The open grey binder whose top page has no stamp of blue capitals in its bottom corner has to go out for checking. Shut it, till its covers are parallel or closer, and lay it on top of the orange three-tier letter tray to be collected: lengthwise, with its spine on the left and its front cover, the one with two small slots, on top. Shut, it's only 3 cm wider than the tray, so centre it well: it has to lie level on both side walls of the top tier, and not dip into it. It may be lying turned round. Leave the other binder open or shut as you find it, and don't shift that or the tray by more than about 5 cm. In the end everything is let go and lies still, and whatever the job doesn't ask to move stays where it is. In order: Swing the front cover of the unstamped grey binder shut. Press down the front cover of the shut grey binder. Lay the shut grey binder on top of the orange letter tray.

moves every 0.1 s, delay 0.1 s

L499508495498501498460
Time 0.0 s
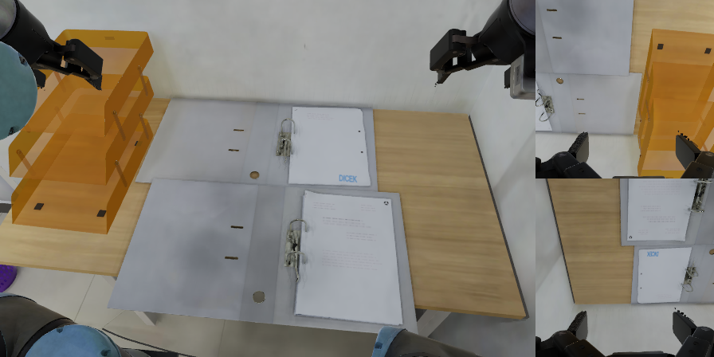C552 R568593361505588548401499512087 L417596374502589546400499507087

L499515491496501495460
L497535479490503489460
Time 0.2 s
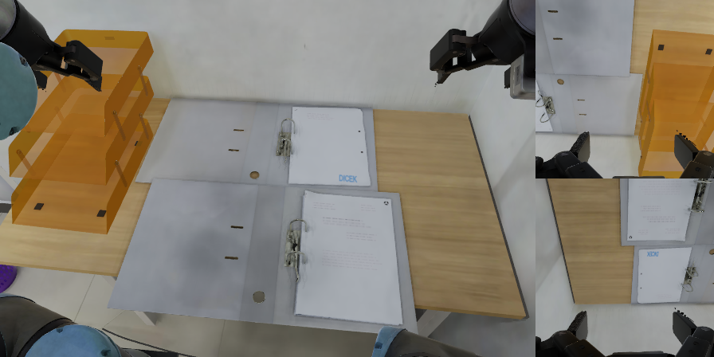C552 R568593361505588548401499512087 L416600372506590543400503508059

L497549471487504485476
L495563464483506481493
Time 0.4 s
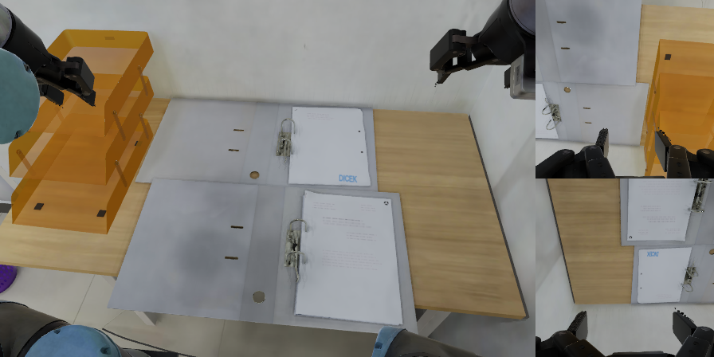C552 R568593361505588548401499512087 L416606368513592536401511510045

L496564463483506480500
L495565462482506480500
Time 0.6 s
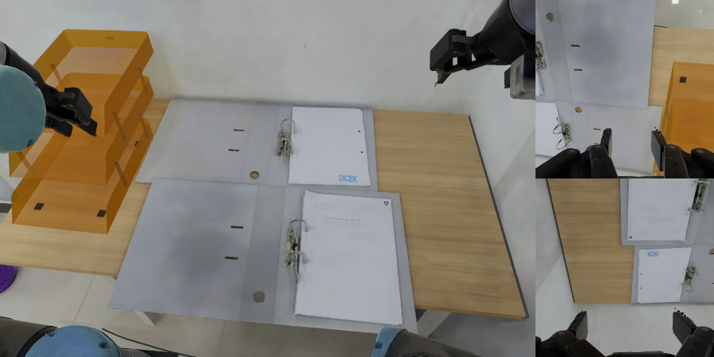C552 R568593361505588548401499512087 L415618361526593525404524512044

L496564461482506480500
L495562463484506480500
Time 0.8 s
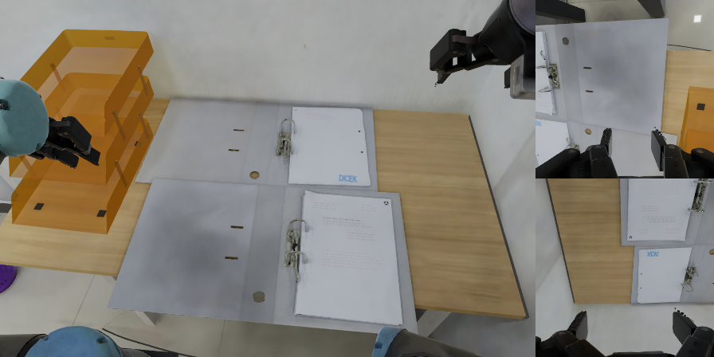C552 R568593361505588548401499512087 L414632353541591510409540512044

L494559465486505480500
L492557467489504480500
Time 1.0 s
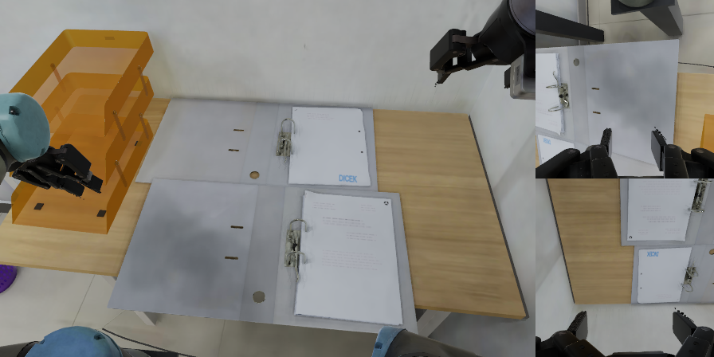C552 R568593361505588548401499512087 L412643347552585501415551511044

L491556467490503480500
L489556468493502478500
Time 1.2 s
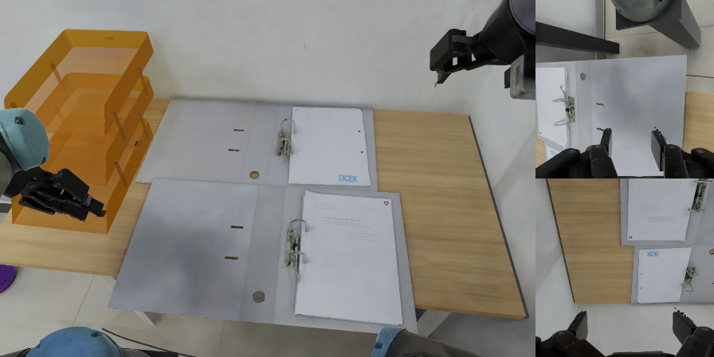C552 R568593361505588548401499512087 L410653341562578495422562508044

L487555469495501477500
L486552472498500477500
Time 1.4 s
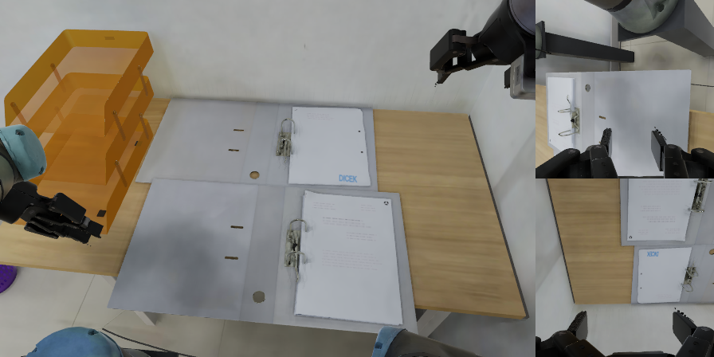C552 R568593361505588548401499512087 L408660337570571493430571507044

L487549474498500479500
L490544479499500482500
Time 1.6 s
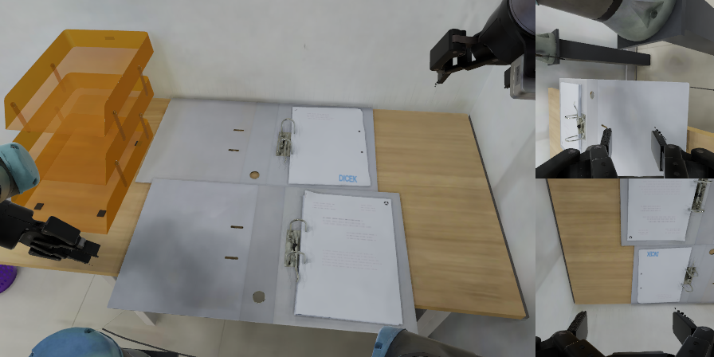C552 R568593361505588548401499512087 L406669332579560492440580506044

L493541483498500484500
L496539490499500487500
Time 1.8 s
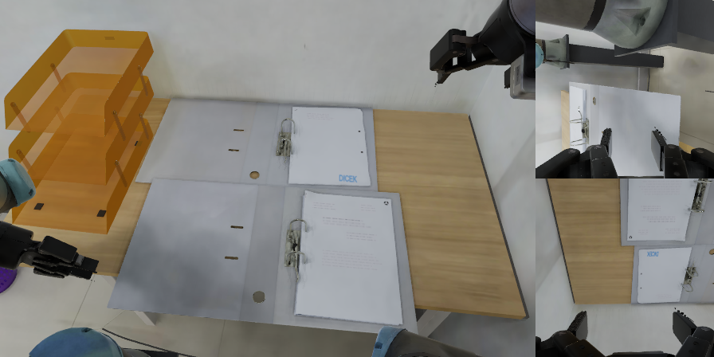C552 R568593361505588548401499512087 L404679328586550491450587505044

L497539494499500489500
L499537497500501491500
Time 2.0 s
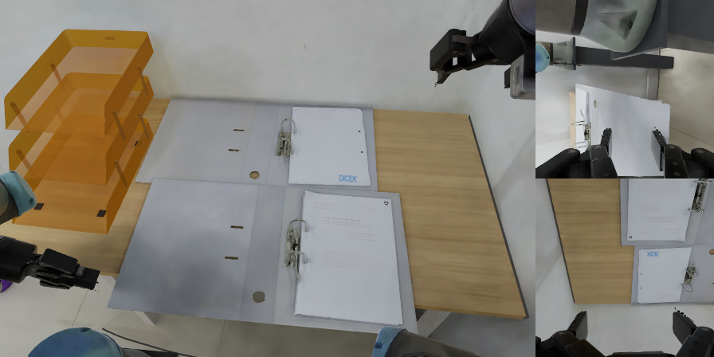C552 R568593361505588548401499512087 L404684327589545491455589504044

L499533498500500492500
L500524498500500494500
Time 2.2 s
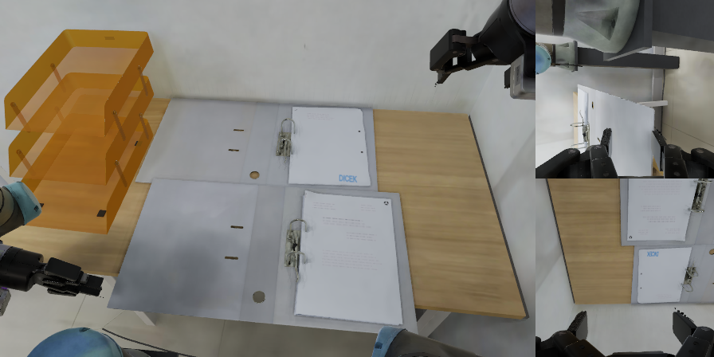C552 R568593361505588548401499512087 L404690327591541490460591504044

L499517499500500496500
L500508500
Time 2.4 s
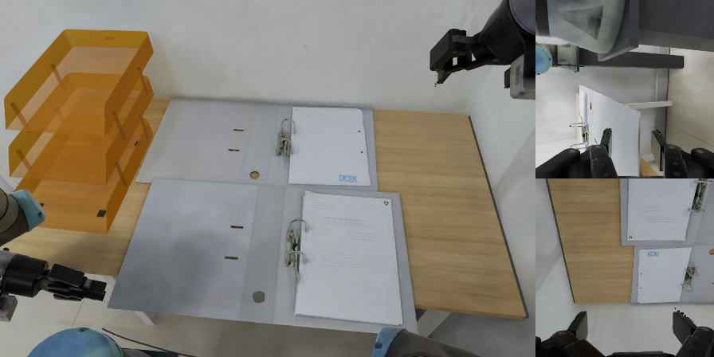C552 R568593361505588548401499512087 L404693326592538490462593504044

L499504500
L500500500
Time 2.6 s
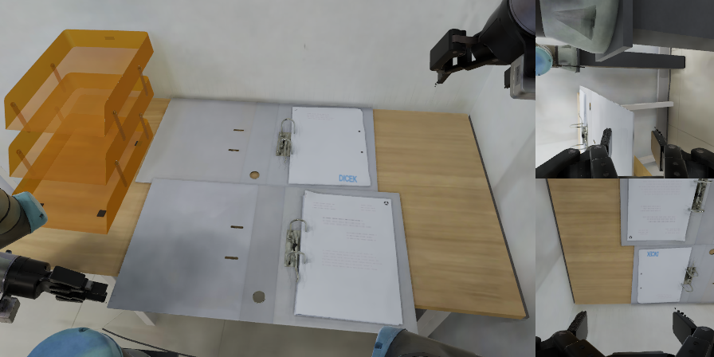C552 R568593361505588548401499512087 L404694326592537490463593504044

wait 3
L504500500
L507500499
L517500498
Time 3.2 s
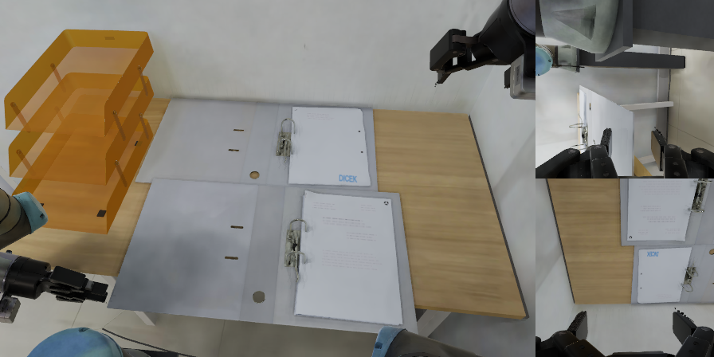C552 R568593361505588548401499512087 L405694326592537490463593504044

L523500498
L529498498
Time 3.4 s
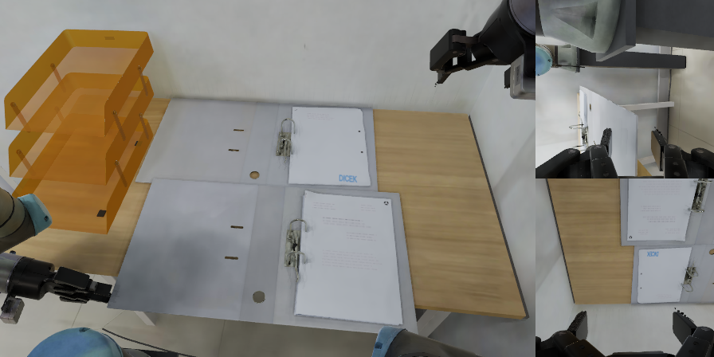C552 R568593361505588548401499512087 L409695326592537490463593504044

L528496498
L520484498
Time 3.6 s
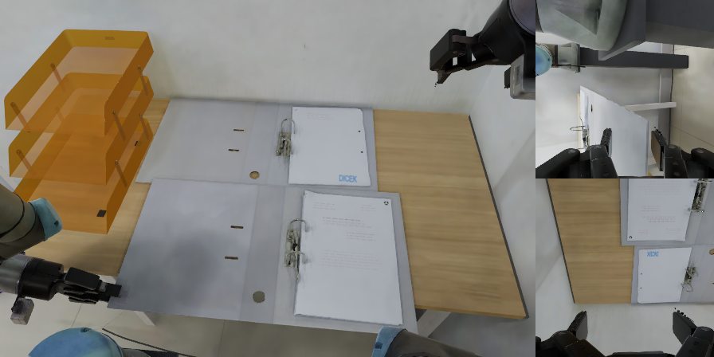C552 R568593361505588548401499512087 L415693325592537490463593504044

L512474499
L505464500
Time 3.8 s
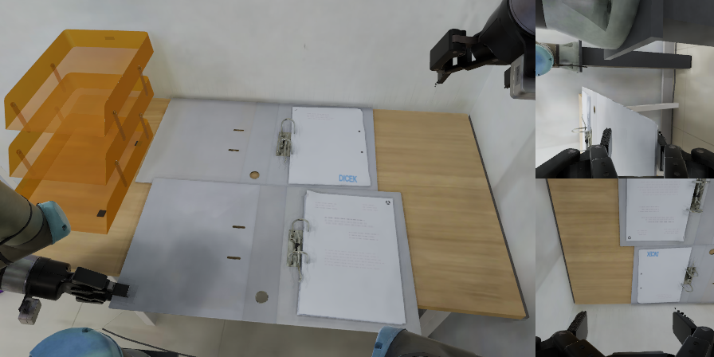C552 R568593361505588548401499512087 L416690325592537490463593504044

L505462500
L508458500500500501500
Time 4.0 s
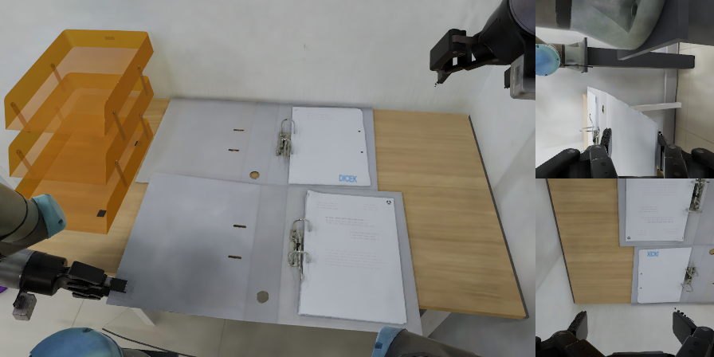C552 R568593361505588548401499512087 L417683325592537490463593504044

L511455500500500502500
L517451499500500506500
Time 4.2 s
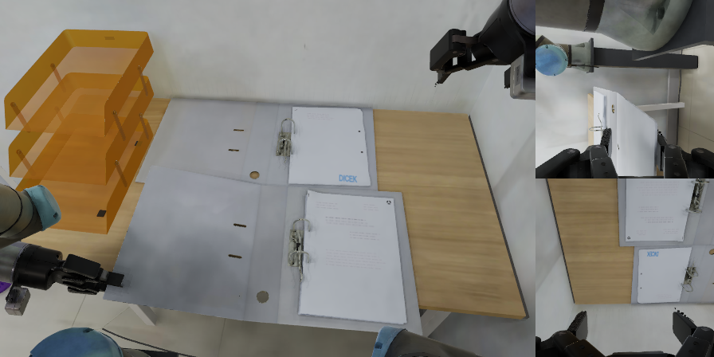C552 R568593361505588548401499512087 L420673325592539490461592504044

L521450498500499509500
L528451498501500516500
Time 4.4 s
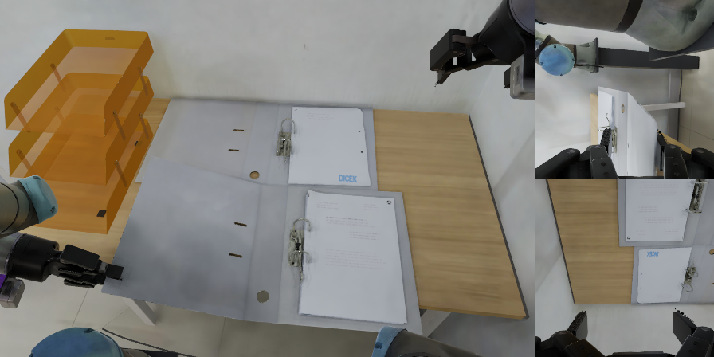C552 R568593361505588548401499512087 L424664324589545490455589504044

L532454497502500521500
L537458497503500525500
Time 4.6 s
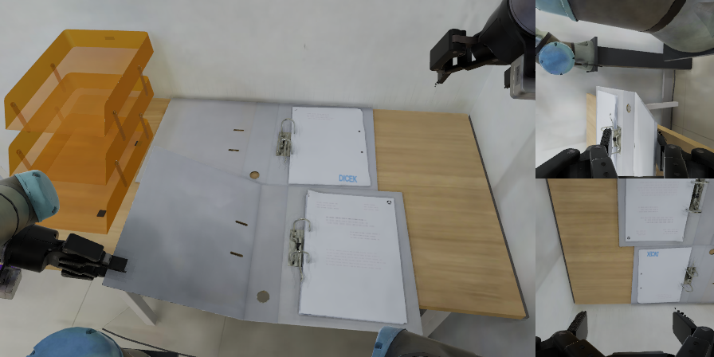C552 R568593361505588548401499512087 L428658324584554491447584505044

L539461496503500526500
L543465497502500526500
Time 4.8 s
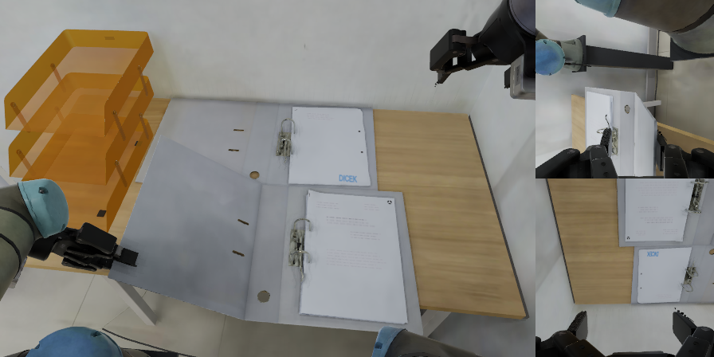C552 R568593361505588548401499512087 L437649323571570492431572508044

L543469496501500525500
L530480498501499516500
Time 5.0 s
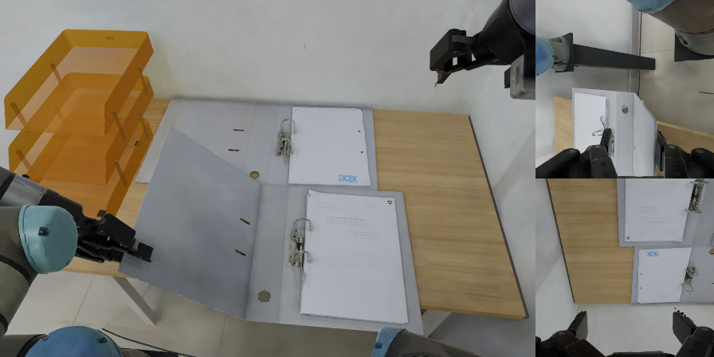C552 R568593361505588548401499512087 L443645322562578493423563508044

L528482499502500515500
L527485502502500516500
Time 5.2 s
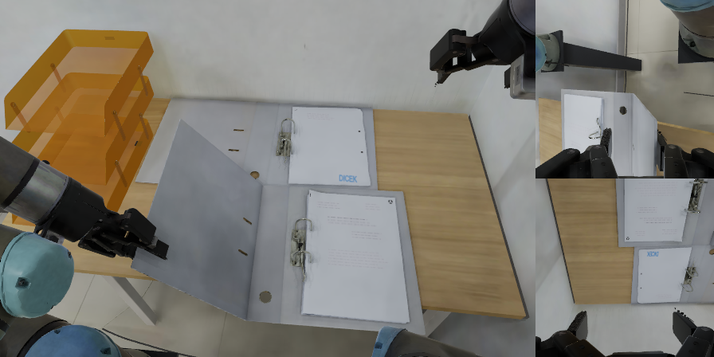C552 R568593361505588548401499512087 L447642322556583494418556508044

L518491510502501515500
L498503521501500509500
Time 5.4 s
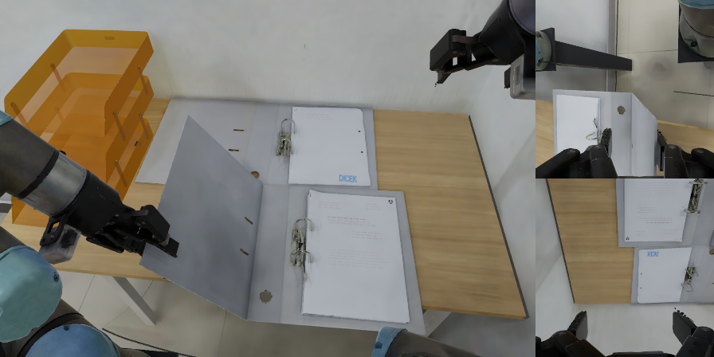C552 R568593361505588548401499512087 L452640323545589495411545510044

L490508538500499503500
L499503548
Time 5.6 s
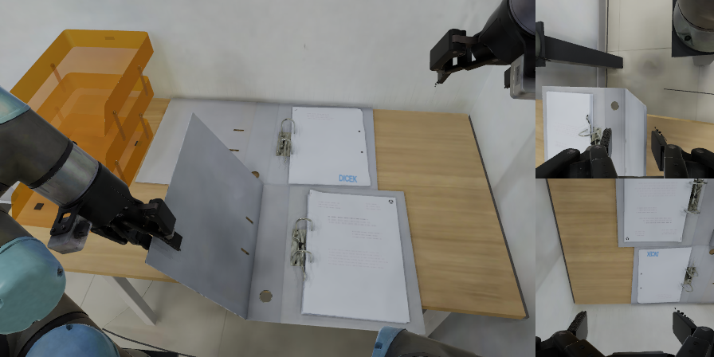C552 R568593361505588548401499512087 L450641328544590495411544510044

L504500555
L504500554
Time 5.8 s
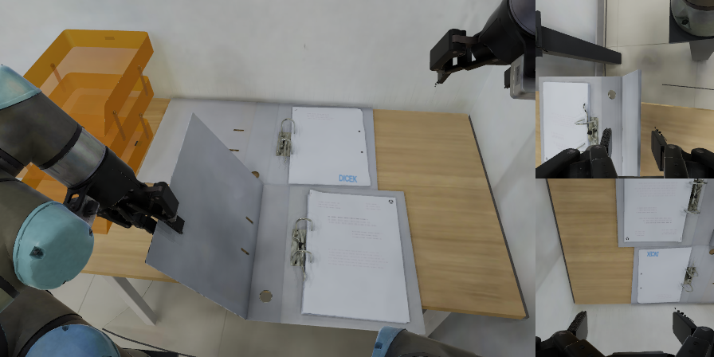C552 R568593361505588548401499512087 L451641337543590495411544509044

L503500541
L502500528
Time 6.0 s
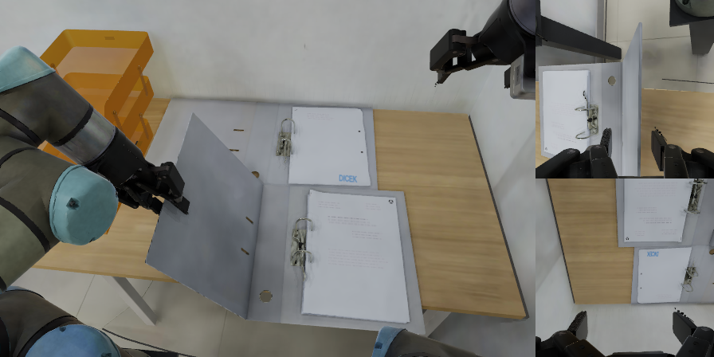C552 R568593361505588548401499512087 L452641346543590495411544509044

L501500512
L500500506
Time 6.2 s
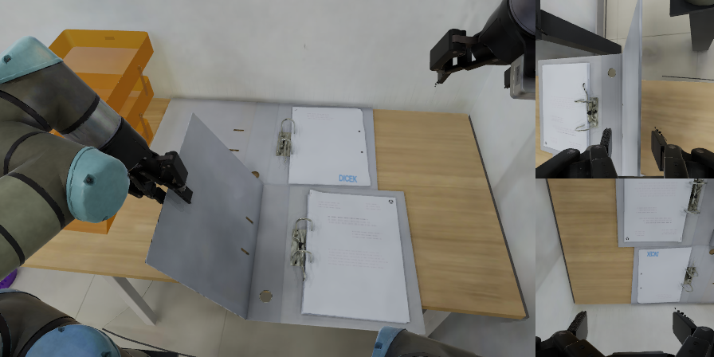C552 R568593361505588548401499512087 L452641349543590495411544509044

hold
hold
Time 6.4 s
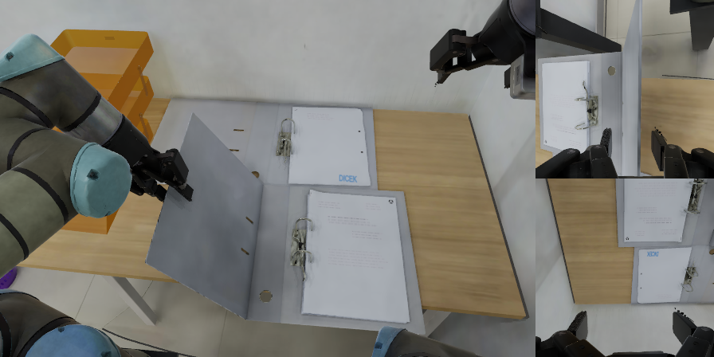C552 R568593361505588548401499512087 L452642349543590495411544509044

hold
L500499501500500500460
L500499500500500500460
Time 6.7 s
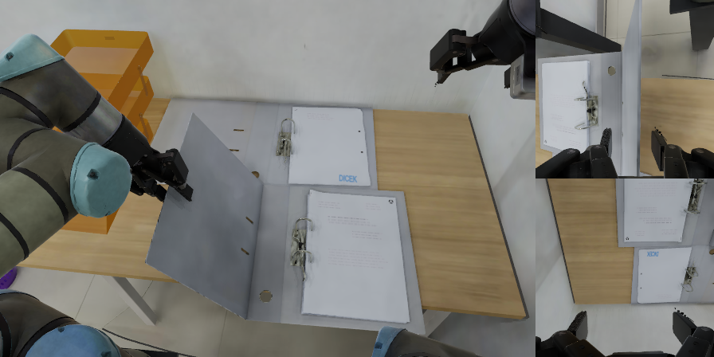C552 R568593361505588548401499512087 L452641349543590495411544509033

L500500500500500500460
L500500500500500500476
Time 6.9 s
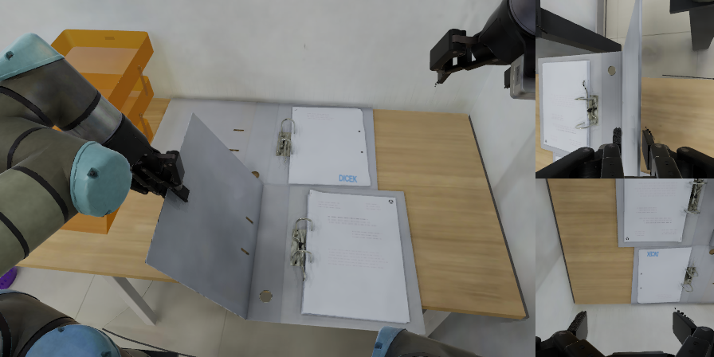C552 R568593361505588548401499512087 L452641349543590495411544509007

L500500500500500500493
hold
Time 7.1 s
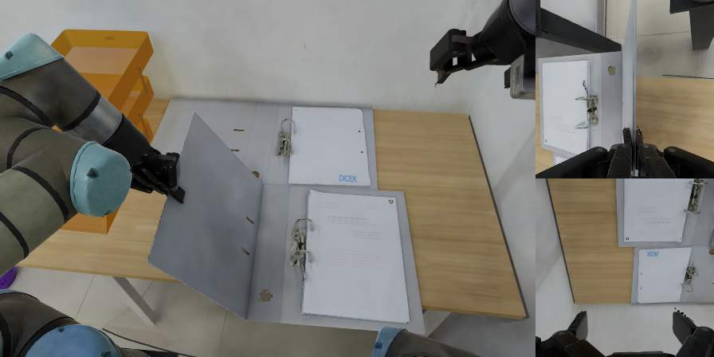C552 R568593361505588548401499512087 L452641349544590496411544509004

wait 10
L500498500
L500496500
L504494500500500503496
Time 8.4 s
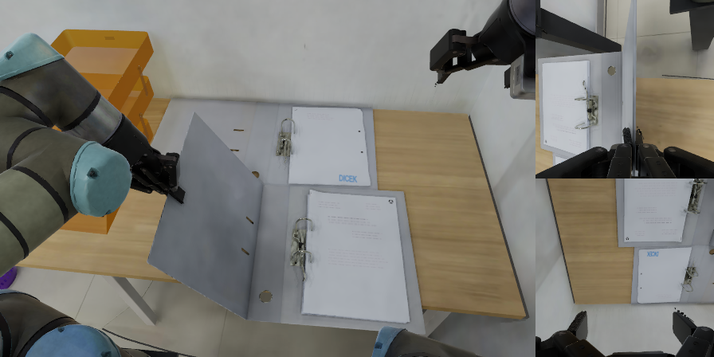C552 R568593361505588548401499512087 L452641349543590495410544509004

L509493500501500506496
L521488500501500513496
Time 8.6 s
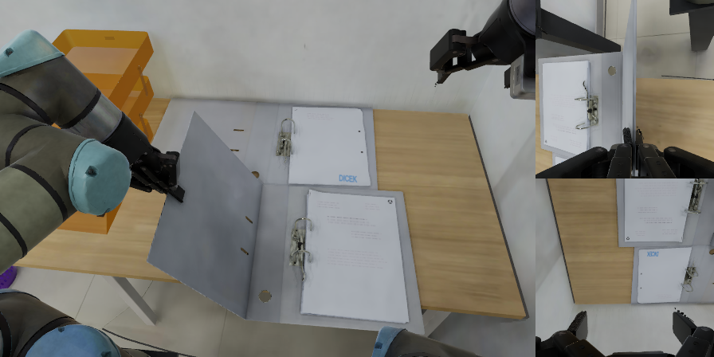C552 R568593361505588548401499512087 L453640349540591495409541509004

L529483500502499519496
L532482500502499524496
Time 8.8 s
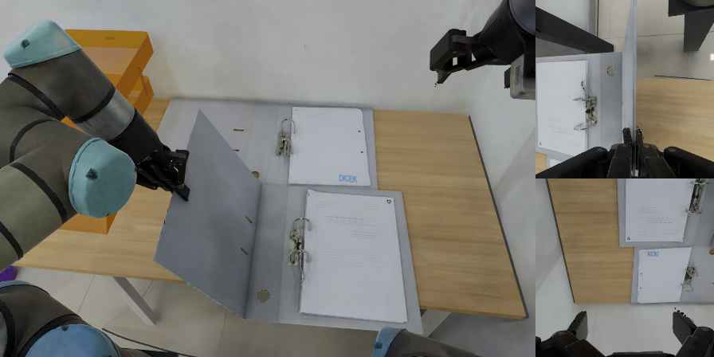C552 R568593361505588548401499512087 L458637349531595496405531509004

L528485499502499525496
L523492499502500525496
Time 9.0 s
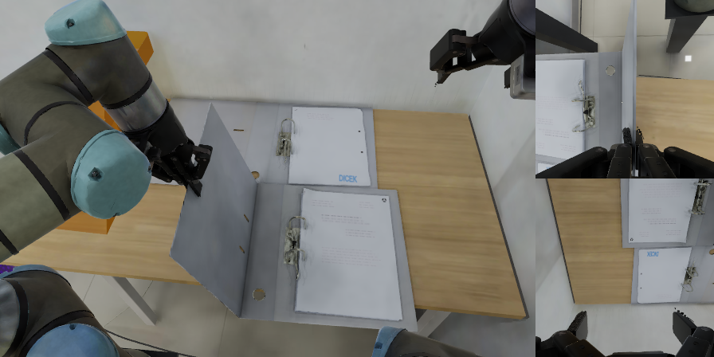C552 R568593361505588548401499512087 L463634349515599498402515509004

L520496499502500526496
L514502499502500525496
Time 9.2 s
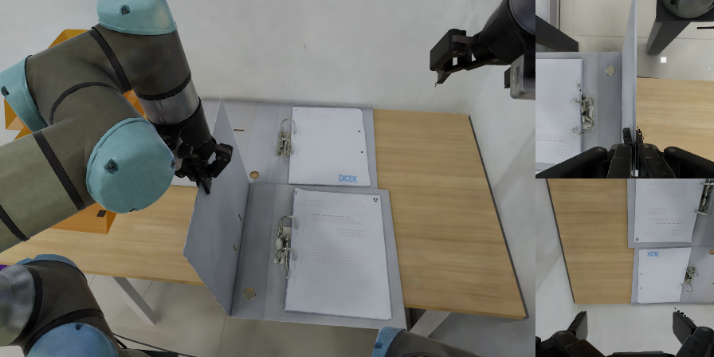C552 R568593361505588548401499512087 L467633348499600500400499509004

L512504499502500524496
L507505499501501517496
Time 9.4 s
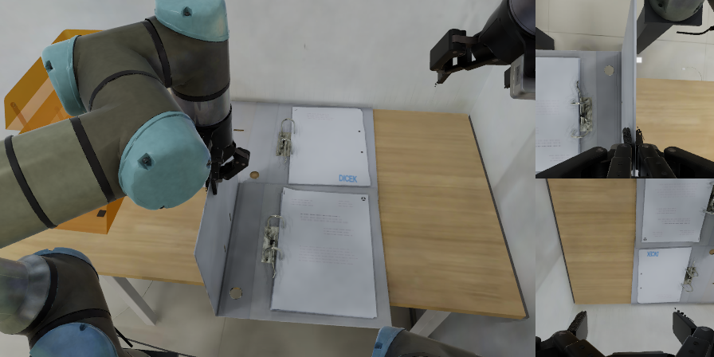C552 R568593361505588548401499512087 L469634348484599501402484509005

L505505500501501512495
L501502500500500505495
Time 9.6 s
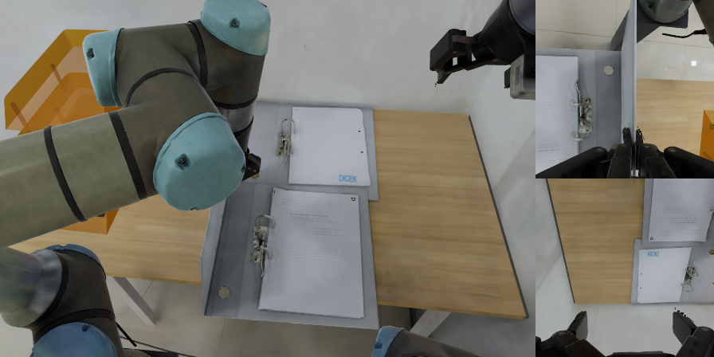C552 R568593361505588548401499512087 L470635348476597502403476510005

hold
hold
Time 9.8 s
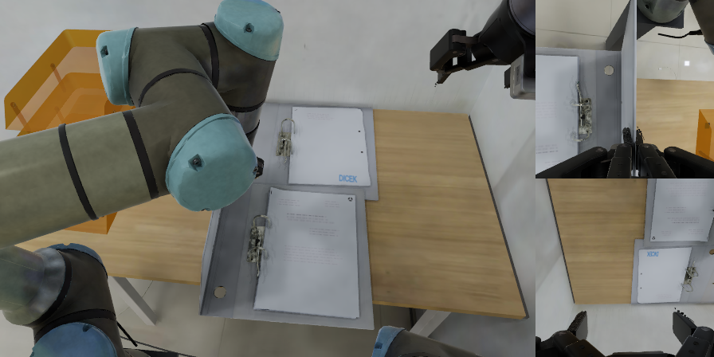C552 R568593361505588548401499512087 L470635348474596502404474509005

hold
hold
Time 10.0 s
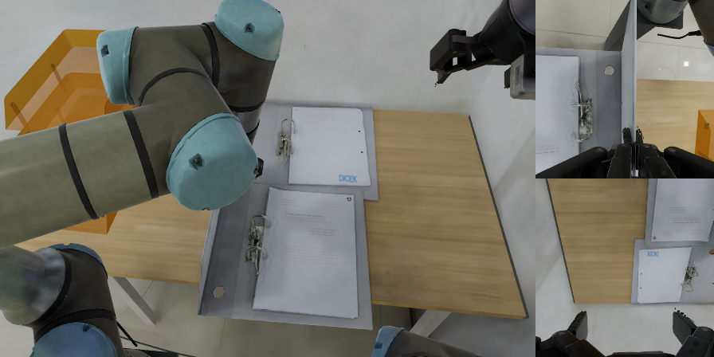C552 R568593361505588548401499512087 L470635348474597502404474509004

L500500500500500500540
L500500500500500500540
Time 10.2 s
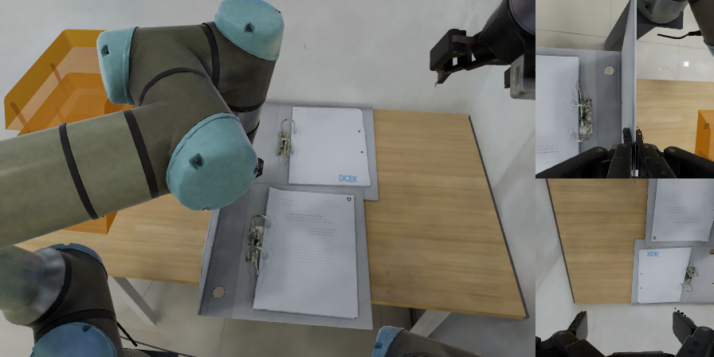C552 R568593361505588548401499512087 L470635348474597502404474509004

L500500500500500500540
L500500500500500500537
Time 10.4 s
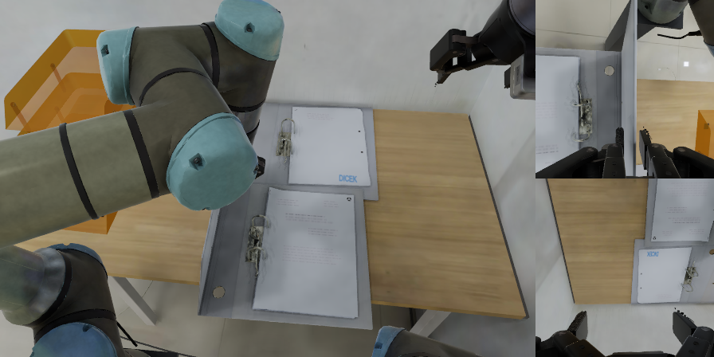C552 R568593361505588548401499512087 L470635348474596502404474509039

L500500500500500500524
L500500500500500500510
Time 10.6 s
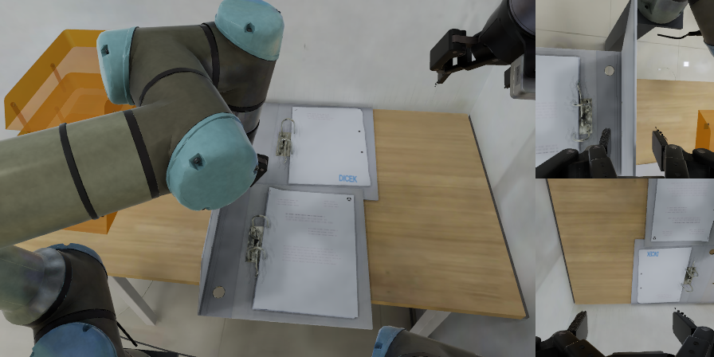C552 R568593361505588548401499512087 L470635348474596502404474509056

hold
hold
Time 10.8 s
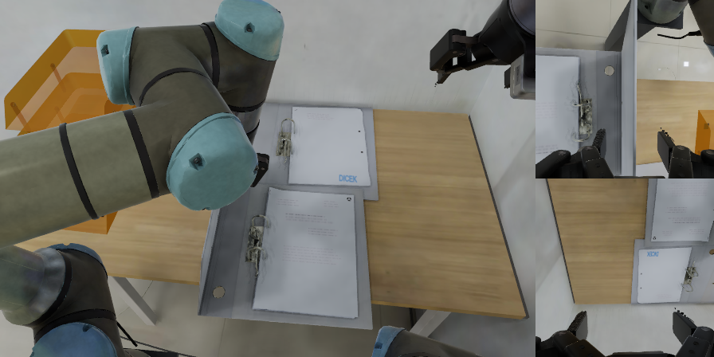C552 R568593361505588548401499512087 L470635348474596502404474509056

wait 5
L507503500
L514505500
L531512500500500499500
L543516499
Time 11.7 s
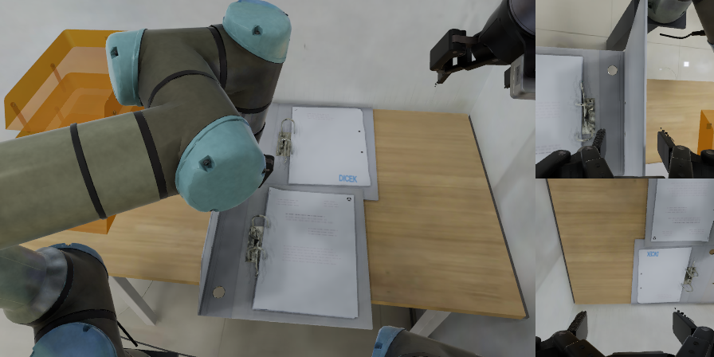C552 R568593361505588548401499512087 L477638348474597502404474509056

L553520499500500498500
L555520498
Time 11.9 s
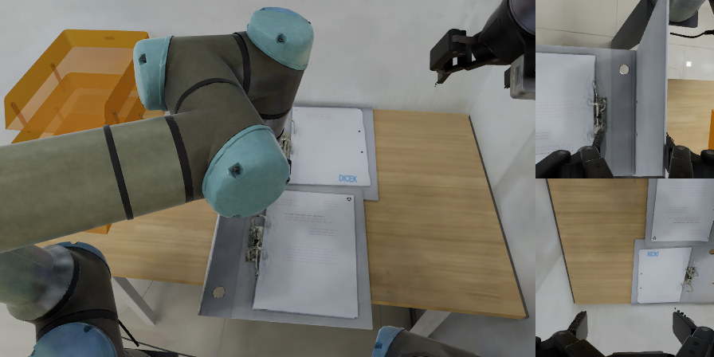C552 R568593361505588548401499512087 L486641347475597502404475509056

L556521499500500497500
L558521499500501497500
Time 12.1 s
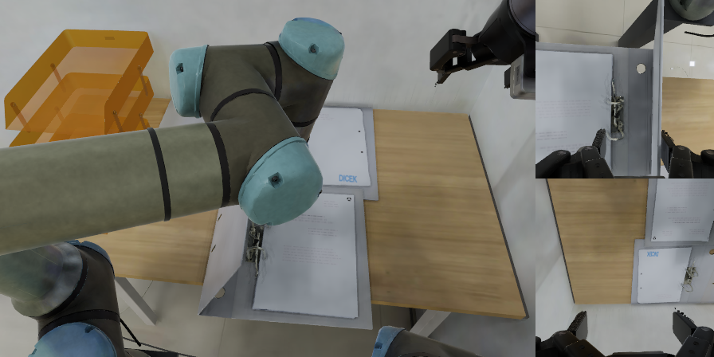C552 R568593361505588548401499512087 L496645347477597502403477509056

L556523499500501496500
L555525499500500496500
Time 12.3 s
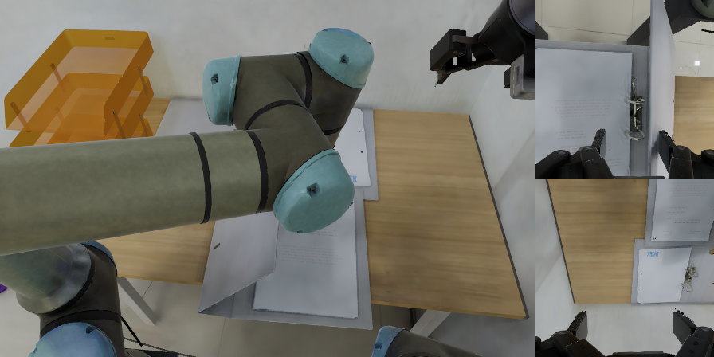C552 R568593361505588548401499512087 L504648347479598502403478510056

L551530499500500496500
L550534499499500496500
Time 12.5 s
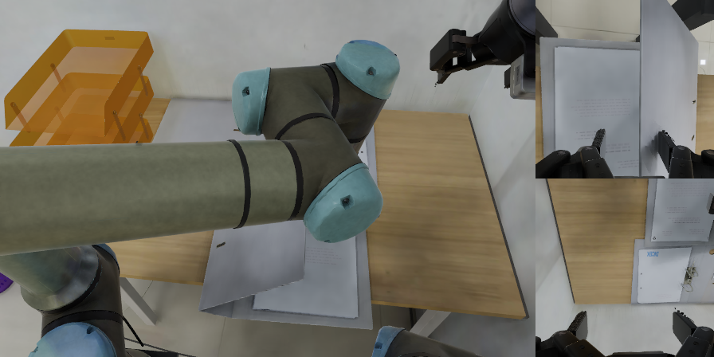C552 R568593361505588548401499512087 L514653346481598502402481509056

L545540499499500495500
L542543500499500493500
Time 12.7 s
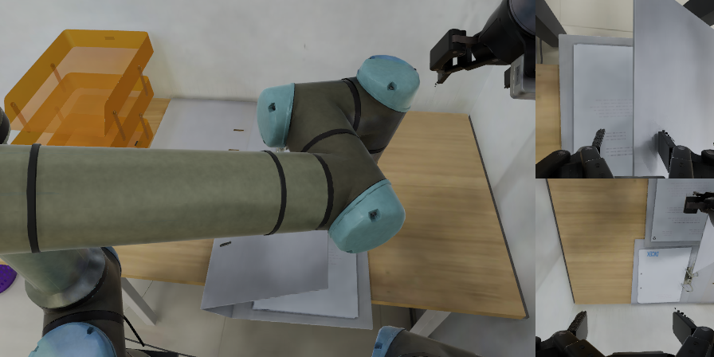C552 R568593361505588548401499512087 L522659346484599501402484510056

L534542500500500493500
L527540500500500494500
